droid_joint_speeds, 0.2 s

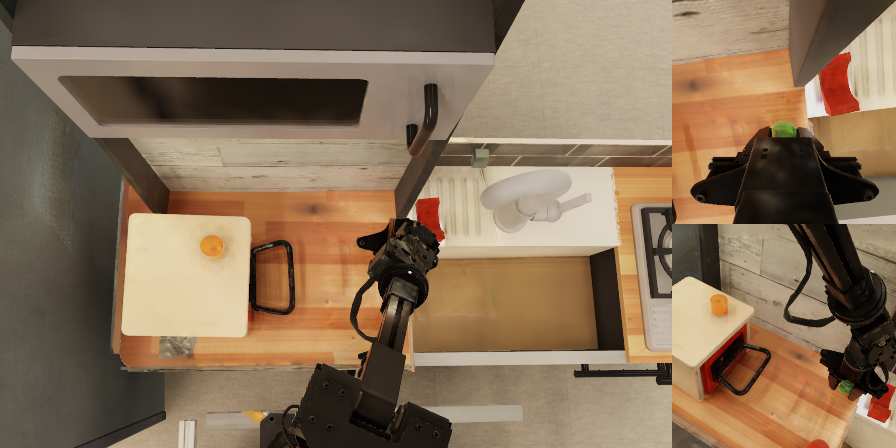R joints -23 18 34 15 26 -30, 292 -114 203, 24 -1 -97, -11 -99 -2, 22. Camera 151 0 997, 21 -5 -98, 0 -100 5

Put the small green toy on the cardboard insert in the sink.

[-0.41, 0.10, -0.12, -0.19, 0.22, 0.08, 1.00]
